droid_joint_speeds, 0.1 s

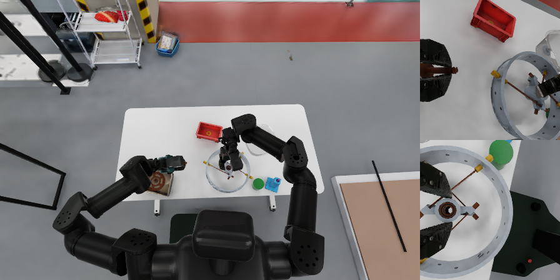R joints -85 -20 102 -63 3 -61 79, 397 -84 116, -26 -6 -96, -24 97 1, 42. L joints -41 67 -57 -125 20 38 -36, 424 157 119, 28 -50 -82, -96 -12 -26, 12. Camera 69 41 1227, 41 -2 -91, -2 -100 2

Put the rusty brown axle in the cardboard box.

[0.16, 0.11, -0.02, 0.24, 0.22, -0.08, -0.15, 1.00, 0.00, 0.13, -0.04, -0.23, -0.12, 0.25, 0.09, 1.00]
